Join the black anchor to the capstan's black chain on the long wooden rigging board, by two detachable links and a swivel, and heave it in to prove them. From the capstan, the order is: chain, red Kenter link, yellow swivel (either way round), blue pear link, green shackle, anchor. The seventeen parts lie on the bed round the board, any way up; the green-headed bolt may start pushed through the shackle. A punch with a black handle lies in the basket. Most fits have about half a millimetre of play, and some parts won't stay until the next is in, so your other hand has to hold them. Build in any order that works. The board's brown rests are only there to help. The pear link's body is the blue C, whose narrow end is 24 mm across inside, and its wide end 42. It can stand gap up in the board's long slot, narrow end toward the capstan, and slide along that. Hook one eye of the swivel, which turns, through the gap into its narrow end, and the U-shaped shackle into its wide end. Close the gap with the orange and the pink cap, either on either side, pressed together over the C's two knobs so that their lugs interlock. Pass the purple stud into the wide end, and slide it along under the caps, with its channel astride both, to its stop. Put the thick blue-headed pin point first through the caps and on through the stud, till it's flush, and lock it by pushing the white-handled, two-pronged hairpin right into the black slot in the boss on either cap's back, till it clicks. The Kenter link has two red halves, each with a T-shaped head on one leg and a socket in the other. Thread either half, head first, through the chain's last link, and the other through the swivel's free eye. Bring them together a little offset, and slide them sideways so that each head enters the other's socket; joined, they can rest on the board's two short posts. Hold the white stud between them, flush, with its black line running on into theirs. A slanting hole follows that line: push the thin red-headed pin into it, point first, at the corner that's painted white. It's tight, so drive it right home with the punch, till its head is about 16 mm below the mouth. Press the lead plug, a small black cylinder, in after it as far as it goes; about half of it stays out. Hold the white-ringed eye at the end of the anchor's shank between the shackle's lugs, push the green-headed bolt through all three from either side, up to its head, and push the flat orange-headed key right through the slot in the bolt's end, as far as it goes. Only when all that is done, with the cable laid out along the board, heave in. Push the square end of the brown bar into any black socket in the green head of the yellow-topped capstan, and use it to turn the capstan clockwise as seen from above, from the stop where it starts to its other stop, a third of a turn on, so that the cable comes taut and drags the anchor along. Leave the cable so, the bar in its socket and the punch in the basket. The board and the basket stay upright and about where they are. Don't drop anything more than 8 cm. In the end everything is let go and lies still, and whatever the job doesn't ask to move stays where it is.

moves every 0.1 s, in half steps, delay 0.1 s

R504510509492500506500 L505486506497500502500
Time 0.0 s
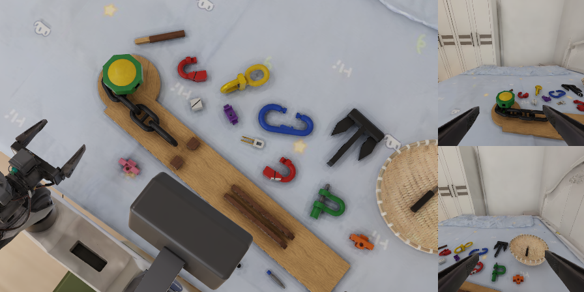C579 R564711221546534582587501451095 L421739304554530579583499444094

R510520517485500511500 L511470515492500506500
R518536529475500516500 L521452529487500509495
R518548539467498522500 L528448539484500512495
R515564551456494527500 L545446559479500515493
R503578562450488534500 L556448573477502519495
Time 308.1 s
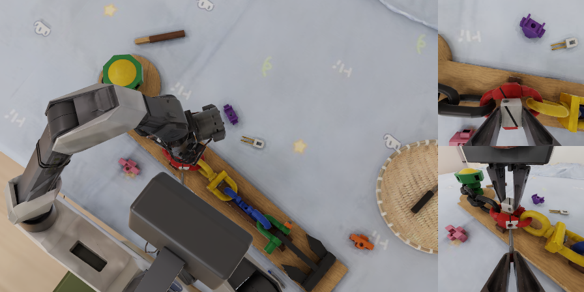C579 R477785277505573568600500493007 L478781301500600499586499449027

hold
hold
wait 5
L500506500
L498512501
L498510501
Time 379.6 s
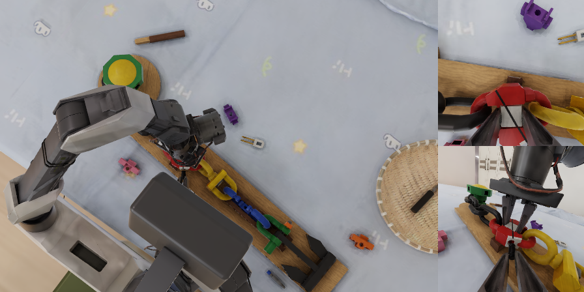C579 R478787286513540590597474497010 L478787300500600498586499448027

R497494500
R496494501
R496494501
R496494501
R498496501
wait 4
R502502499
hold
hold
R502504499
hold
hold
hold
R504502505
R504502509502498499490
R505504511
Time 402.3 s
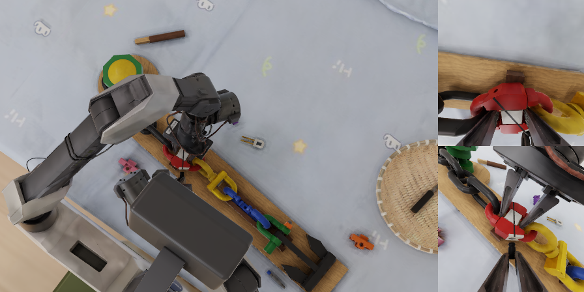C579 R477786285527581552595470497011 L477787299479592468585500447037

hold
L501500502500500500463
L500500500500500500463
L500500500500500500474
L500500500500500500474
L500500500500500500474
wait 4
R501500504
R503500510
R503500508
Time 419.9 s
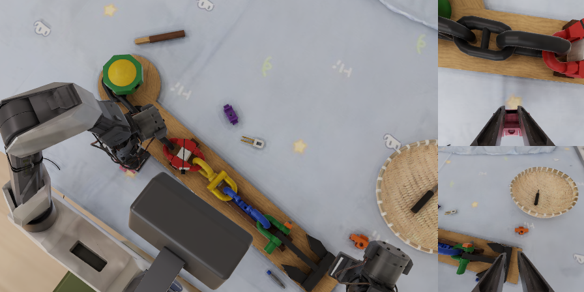C579 R568752238517594530588500453017 L446785297495600492583500445020

hold
L494500505500490500490
L485502511498478501490
L475502516498466501490
L470504520497460502490
L462504526497450502490
L457504529497440502490
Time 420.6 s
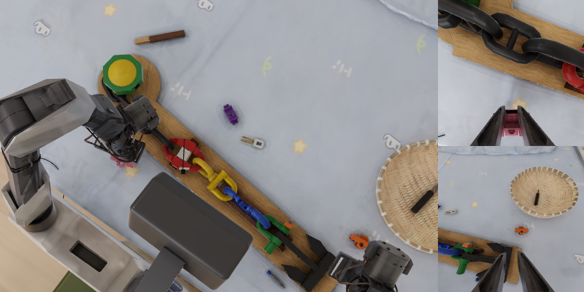C579 R568752238517594530588500453017 L441785301497599489596499472020

L452504533500434503490
L452504535500430503490
L454504531498436501490
L457504529498444501490
L464504522498454501490
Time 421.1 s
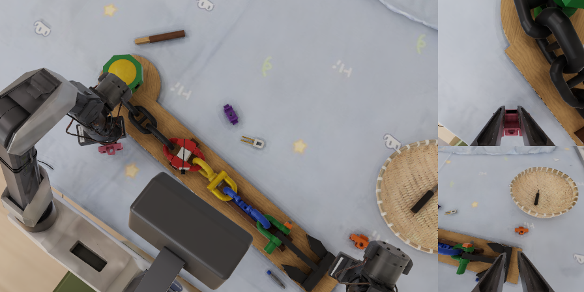C579 R568752238517594530588500453017 L430786310504599488595500532020

L470506517498462501490
L480522507498480501490
L490540500
L493548490
L493548488
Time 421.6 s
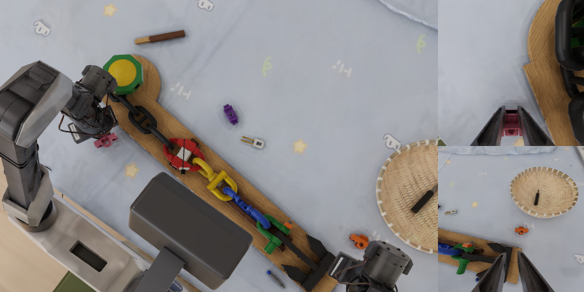C579 R568752238517594530588500453017 L428791313506599490590499544020

L495530489
L495514489
L497504492
L496502495
L498502497
L496502495
L499502496
L498502497
L498502497498500501514
L498502497498500501514
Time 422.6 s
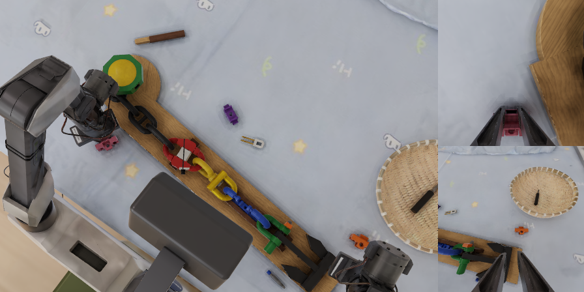C579 R568752238517594530588500453017 L427795312505599489590501544021

L498502497500500500511
hold
hold
L502498503
hold
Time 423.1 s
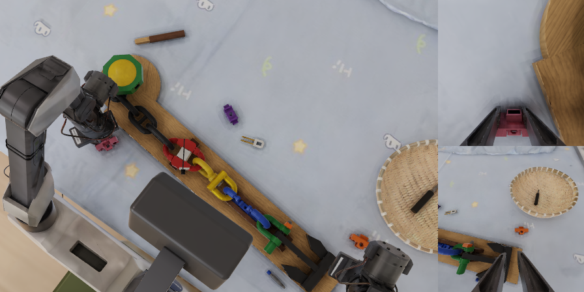C579 R568752238517594530588500453017 L427795311505599488590501544032

L502482506
L500466507
L502458513
L503460515
L503474510
L503488508
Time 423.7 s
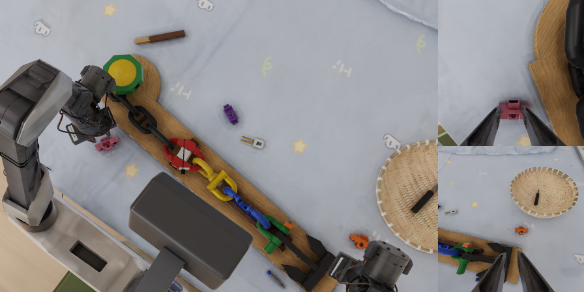C579 R568752238517594530588500453017 L427788312504599487590502544032

L502496503
hold
hold
hold
hold
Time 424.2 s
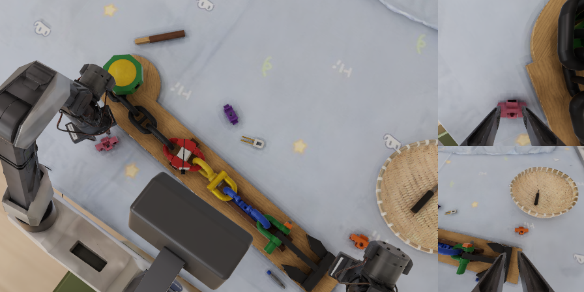C579 R568752238517594530588500453017 L427787313505599488590501544032

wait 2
R509514506 L497484500493502500500
R517528510497500502500 L493468498486504501500
R528550514492502503509 L492458506476506498500
R535566521492502503509 L490456507468506496500
R544584527491502504513 L487466517457502492506
R548594529489502505509 L486476518448500486506
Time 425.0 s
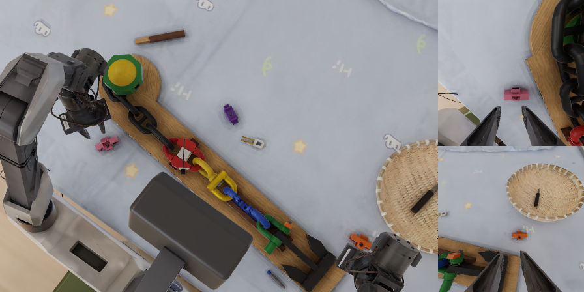C579 R576762243517594529588499452029 L426777312508592463593506535035

R544590527490502507511 L485500523447494482506
R542582527492502506507 L486516525447488479500
R534564520494502505507 L489534523455486479500
R526550516495502504500 L492544523463484480500
R514528509 L495546516474486484500
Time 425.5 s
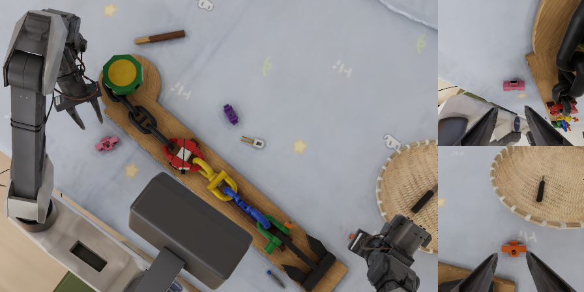C579 R586779248513596523587500450043 L424779318530567432592500540040

R505512506 L496548515480490490500
R501502504 L498530507488494494500
R501500504 L497516500494498499500
R502500503 L498504497
R501500504
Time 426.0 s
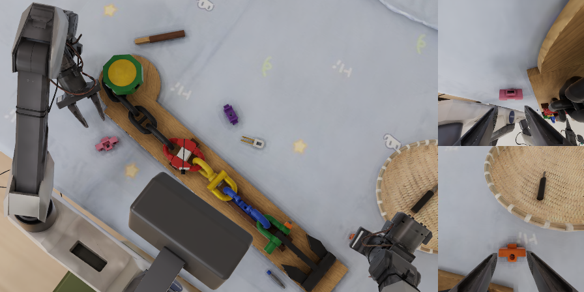C579 R586780248513597522587500450043 L424784320535561429590499543040

R501500504
hold
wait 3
R500514503 L505514489
R501528504 L511530477498498501500
R498540504 L512538469
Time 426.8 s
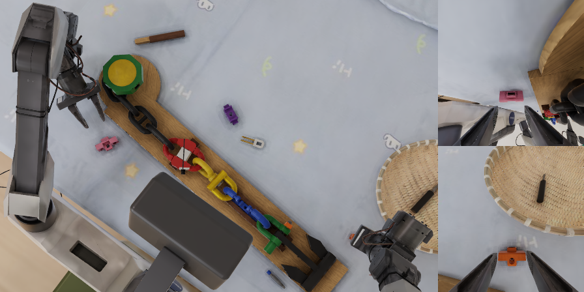C579 R587782250514596524587500450043 L424787319535562430590500544040

R494544499 L512536466
R495534496 L508526474
R495530496 L508518477
R497528500 L507516480
R497528500 L507514480
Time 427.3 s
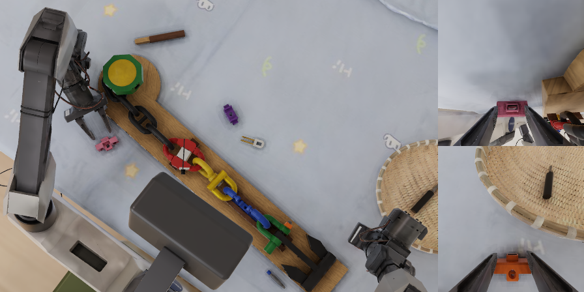C579 R588789252514596524587500450043 L427793313535561429590500544040

R496524498 L508512484
R496520498 L505508489
R496520498 L501502494
R496520498
R496520498
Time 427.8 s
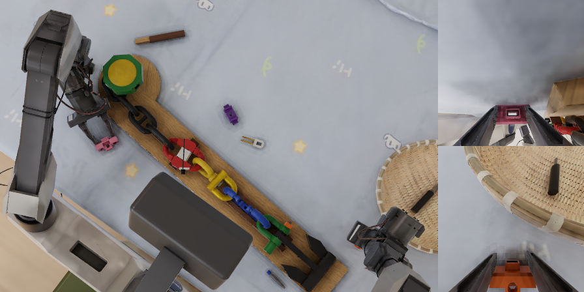C579 R588793252514596524587500450043 L427795311535561429590500544040

R495514496
R495508496
R495504496
R495504496
R495502496
R495502496
R498502497
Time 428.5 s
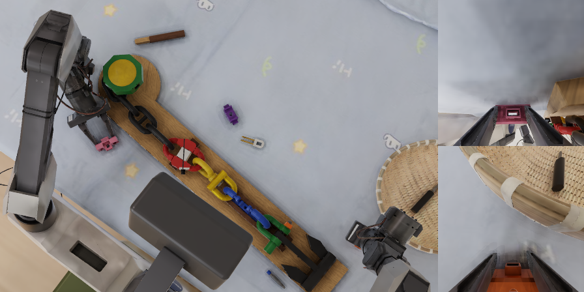C579 R588795252513596524587500451043 L427795311535561429590500544040

hold
hold
hold
hold
R500500497
R501500494
R502500496
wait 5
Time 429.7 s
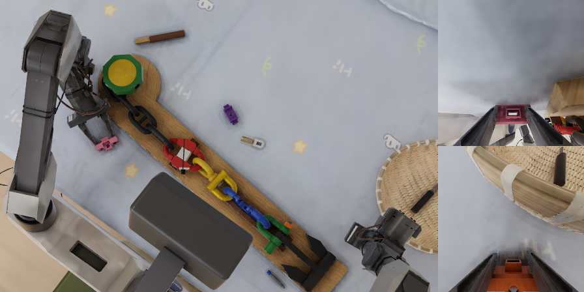C579 R587795251513597523587500450043 L427795311535561429590500544040

hold
hold
R500500500498500501460 L500502500500500500460
R500500500498500501460 L500502500500500500460
R501500502500500500472 L500500500500500500475
R501498502502500499481 L501500502500500500481
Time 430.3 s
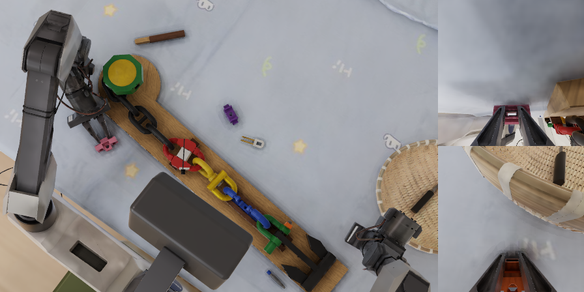C579 R587795251513597522587500450020 L427795311535561429590500544019

R500500500500500500481 L500500500500500500481
R500500500500500500481 L500500500500500500481
R498488501 L500488500
R500476503 L498476501
R502460506 L500462503
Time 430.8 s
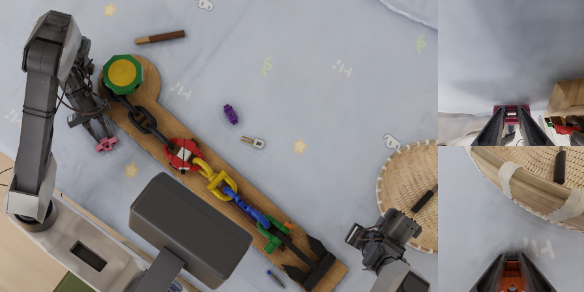C579 R587794251512597521587500450020 L428793311535560428589501545020

R504452509 L500456507
R503454510 L500460507
R503460510 L500466507
R500476507 L499478506
R499488506 L499490506
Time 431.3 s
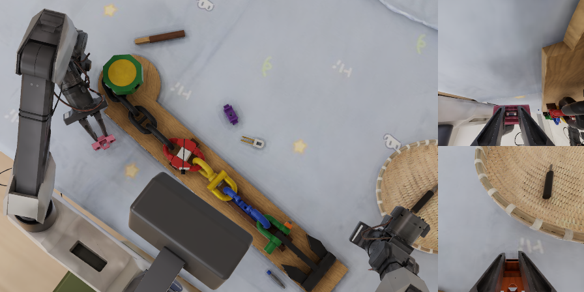C579 R588786252513597522587500450020 L428785311535560428589501545020

R498496504 L500498503
R498498504 L500498503
R498498504 L500498503
R498498504
hold
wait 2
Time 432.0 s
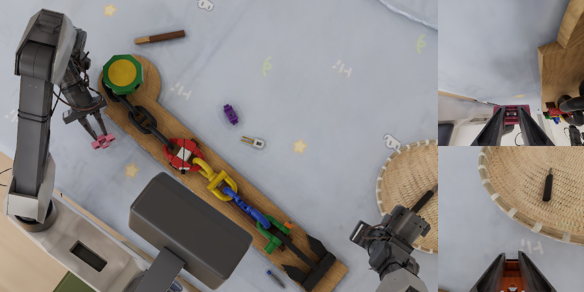C579 R587785252513597523587500451020 L428785311535560428590500544020

hold
R484500509497502502490 L491496494505508496490
R471502518494504505490 L482492489508518494490
R452502533491506504490 L479488481511526492490
R438506538488508504490 L479490478513534488490
R415506547485506503490 L483492477517544483490
R405504552482508503490 L488496477519550481490
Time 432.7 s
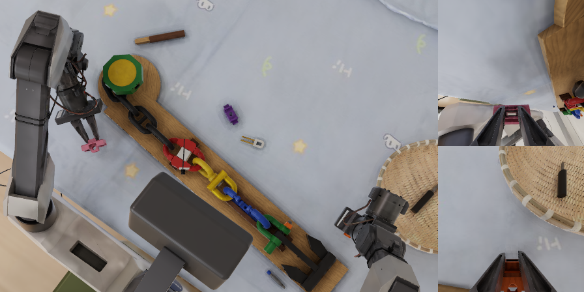C579 R575784260512598514582498442020 L422783308522566428598487518020

R388502557483506497490 L497496475520556480490
R382500556485506493490 L500498476521560477490
R375498549487502492490 L505500476521564475490
R378496547491502487490 L508500477520564476490
R381496540494500485490 L511500477518564477490
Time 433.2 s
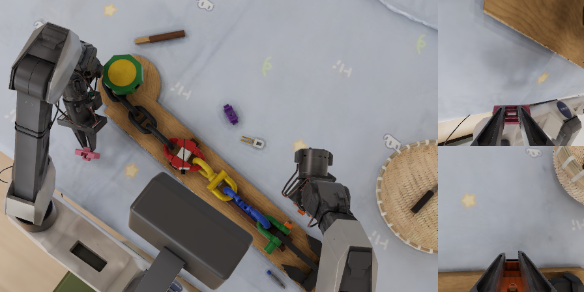C579 R546781273519598502575487435020 L421783303498577436587469461020

R384496535498498484490 L515502479518564477490
R402498525499498486490 L519502479518564477490
R415500520501496487490 L522502479518566477490
R444516508500498490490 L526500481518566477490
R463532497 L530500480518566477490
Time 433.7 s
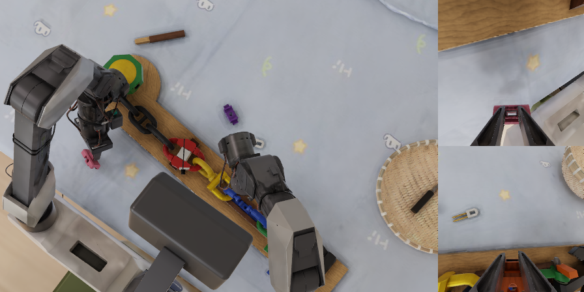C579 R524778279530595504573480435020 L426785299483588456542466416020

R488526494 L535500480518568477490
R498514494 L536500478516568478490
R500506497 L541500478517568480490
R500506497 L542500477519568481490
R500506497 L550500473516568481490
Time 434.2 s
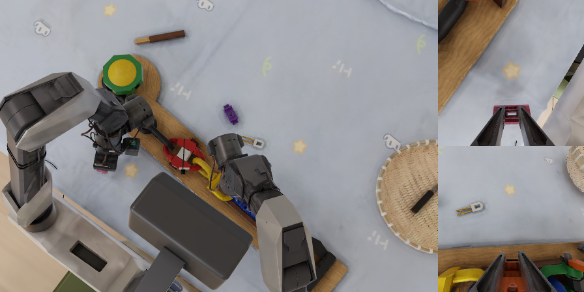C579 R522781279530595503573479435020 L435785295480597484480480404020

R500506497 L552498472517568483490
R500504497 L556498472520568483490
L558498468518568484490
L564496466521568485490
L567494463522568486490
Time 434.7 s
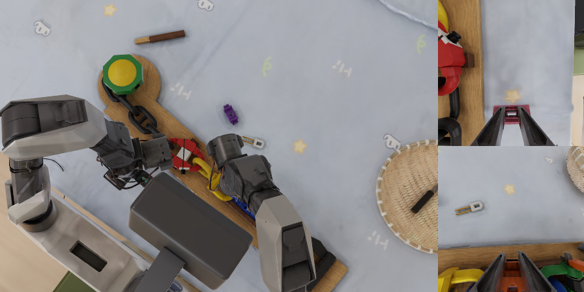C579 R522781278531595502573478435020 L449784291493599512428503431020

L570494456522568486490
L573494457525566487490
L577492453528564487490
L581492448529562489490
L585490443531562488490
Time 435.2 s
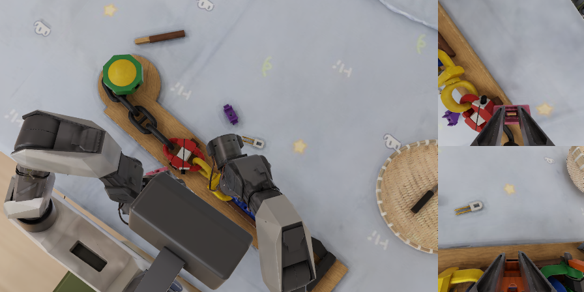C579 R522781278531595502573478435020 L470780281521591536403525493020

L586490442533562488490
L588488438538558487490
L592488436538556487490
L590492434536550488490
L588494438536542488490
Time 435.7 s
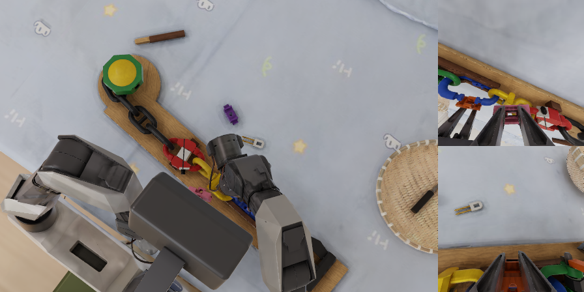C579 R522781278531595502573478435020 L491775269549574546415528546020

L582508453530534490490
L577518466522524493490
L551532488513512498490
L532540504
L512530506
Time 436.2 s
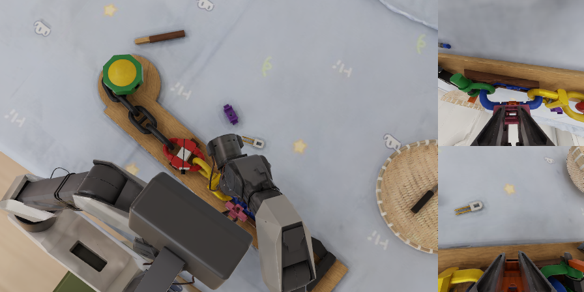C579 R522781278531595502573478435020 L508778263563562548428522566020

L504514502
L500506497
L502502496
L502502496
hold
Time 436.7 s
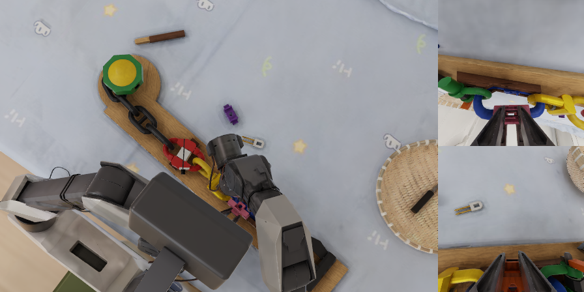C579 R522781278531595502573478435020 L508780264562562548427522565020

hold
hold
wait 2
R498502497
R495502494
R495500496
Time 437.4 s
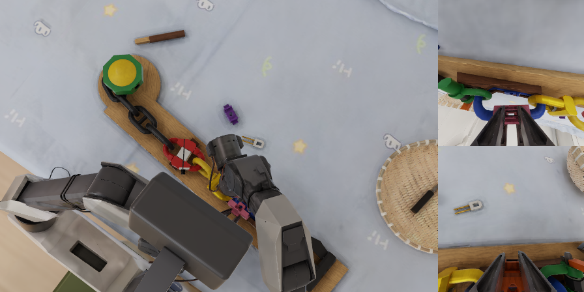C579 R522782277531595502573477436020 L508780264562562548427522565020

hold
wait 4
R500496503
R501496502
hold
hold
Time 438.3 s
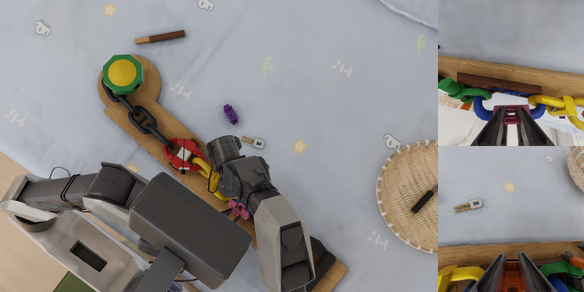C579 R521782277531595502573478436020 L508780264562562548427522565020

hold
L500500503
L502502506502502499490
L503502508
L501504509502500499490
L501504509
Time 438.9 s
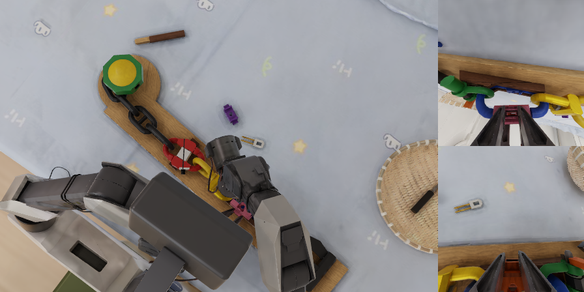C579 R521782277531595502573478436020 L510779264564561547429523566020

L503504510502498499490
L501502509
L500502507
L499502508
L499502508
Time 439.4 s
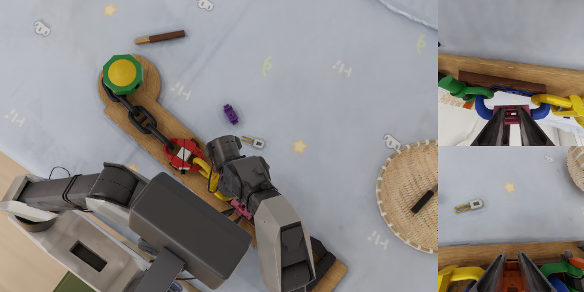C579 R521782278531595502573478435020 L510780264564560547429523567020

L499502508
L499502508
L500502507
L500502507
R501498494502502499490 L498502507
R499498488 L498502507
R499498486 L500502507
R499498491 L500502507
R499500496 L499502506
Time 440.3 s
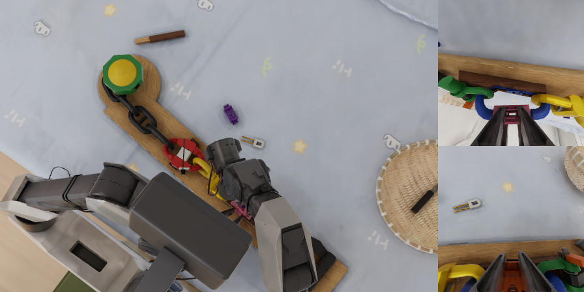C579 R522781276531595503572478435020 L510780264564560547429523567020

L499502506
L499502506
L499502506
L499502506
L498502507
L499502506
L499502506
